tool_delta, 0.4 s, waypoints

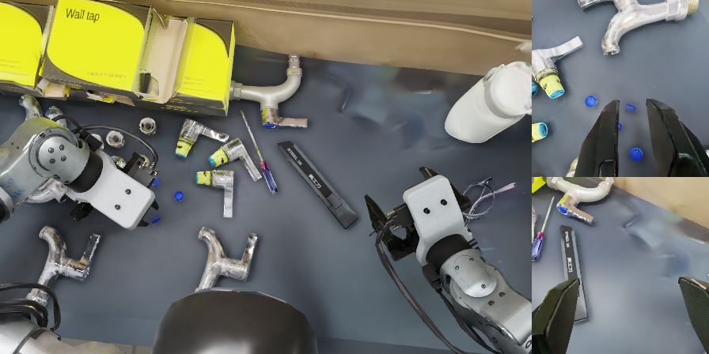R 160 841 116, -36 58 73, 90 1 44, 70. L -150 875 90, 51 79 -35, -56 0 -83, 18. Camera 943, 0 99 15, 100 0 0

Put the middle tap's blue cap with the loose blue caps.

R500500500500500500500 L498511485514504484552
